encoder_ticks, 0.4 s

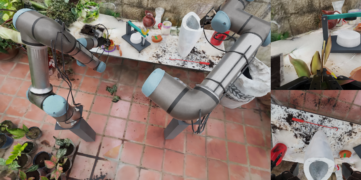R joints 45 -128 110 -96 -71 -42, 370 -475 391, 49 -4 -87, 0 100 -4, 88. L joints 56 -61 127 -214 -91 -170, 606 158 89, 70 -48 -53, -64 -76 -15, 5. Camera -355 -7 947, 49 -4 -87, -4 -100 2
2555,595,3301,961,1239,1566,88,2686,1351,3497,-388,1018,117,5

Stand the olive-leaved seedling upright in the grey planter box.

2555,595,3301,961,1239,1566,88,2686,1343,3497,-381,1018,117,5
